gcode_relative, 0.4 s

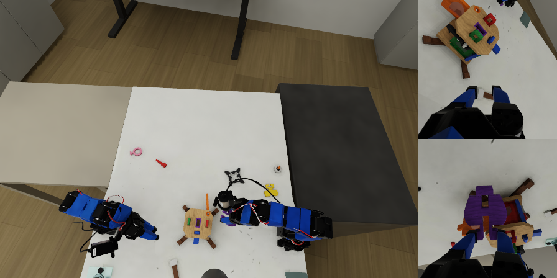R 28 -77 120, 8 52 -85, -97 24 6, 28. L -45 128 146, -16 -72 -68, -66 -43 62, 23. Camera -90 -19 824, 47 2 -88, 8 -100 2

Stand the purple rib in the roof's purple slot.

T1 G91 G1 X-12.3 Y35.4 Z50.4 A28.4 B-6.2 C3.5 S0.0
T2 G91 G1 X0.0 Y0.0 Z0.0 A0.0 B0.0 C0.0 S23.9
